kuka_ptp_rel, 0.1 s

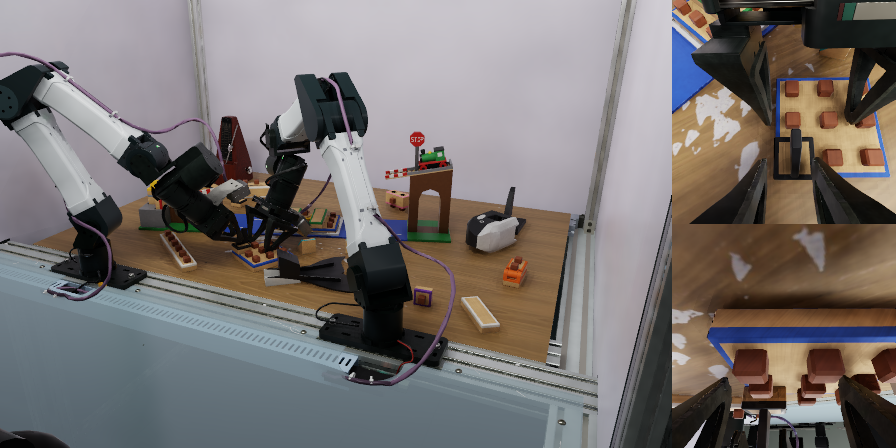R joints 48 127 97 -66 -29 76, 203 46 30, -43 24 -87, -49 -87 0, 67. L joints -69 64 24 -14 -28 -31, 167 87 56, 61 -32 -72, -48 -88 -1, 28. Camera -722 -550 503, 85 38 -37, 41 -91 0

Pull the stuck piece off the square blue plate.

R: GRIP(66.8)
L: PTP_REL {A1 0.46, A2 0.66, A3 -0.16, A4 0.98, A5 0.51, A6 0.55}
L: GRIP(28.0)
